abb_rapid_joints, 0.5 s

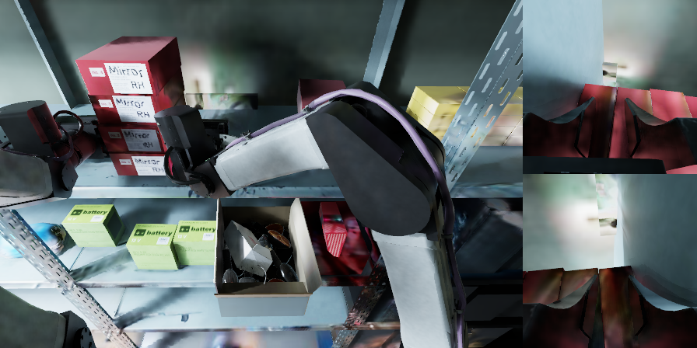R joints 53 118 80 23 55 102, 436 135 40, 99 -5 -14, -14 0 -99, 39. L joints 19 84 38 38 20 -88, 432 304 51, 99 -2 -13, 13 1 99, 38. Camera -94 -2 338, 78 -2 -63, -2 -100 1
T_ROB_R: MoveAbsJ [53.4,118.1,80.2,23.3,55.3,101.7], vmax, fine, tool0;
T_ROB_R: g_MoveTo 38.9;
T_ROB_L: MoveAbsJ [19.1,84.0,38.3,37.9,19.8,-87.8], vmax, fine, tool0;
T_ROB_L: g_MoveTo 38.2;

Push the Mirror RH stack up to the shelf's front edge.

T_ROB_R: MoveAbsJ [53.5,115.4,78.3,23.4,54.6,101.3], vmax, fine, tool0;
T_ROB_R: g_MoveTo 39.0;
T_ROB_L: MoveAbsJ [19.7,84.3,39.9,36.1,21.3,-86.7], vmax, fine, tool0;
T_ROB_L: g_MoveTo 38.7;
